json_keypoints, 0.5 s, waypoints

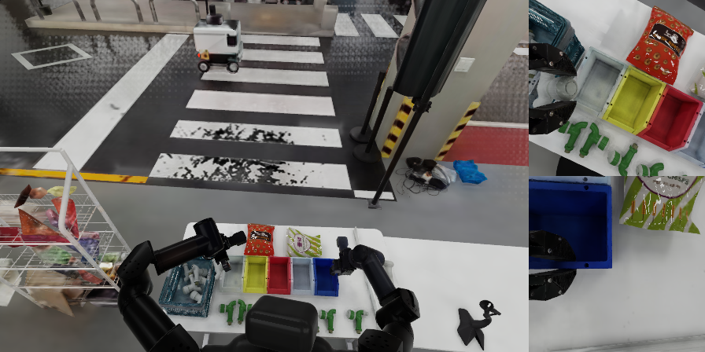R 496 -325 67, 18 0 -98, -2 -100 0, 10. L 453 224 225, 10 -10 -99, -90 -44 -5, 39. Camera -100 46 1386, 70 1 -72, 3 -100 1
{"right": {"points": [475.1, -324.2, 185.0, 496.6, -309.4, 66.9, 496.1, -339.6, 66.9]}, "left": {"points": [440.7, 236.3, 344.1, 426.4, 211.7, 223.9, 479.2, 237.3, 226.8]}}

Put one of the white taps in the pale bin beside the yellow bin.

{"right": {"points": [475.5, -324.2, 185.3, 496.8, -314.5, 67.2, 496.4, -334.5, 67.2]}, "left": {"points": [460.6, 198.2, 280.4, 443.5, 182.6, 160.7, 486.7, 189.0, 161.6]}}
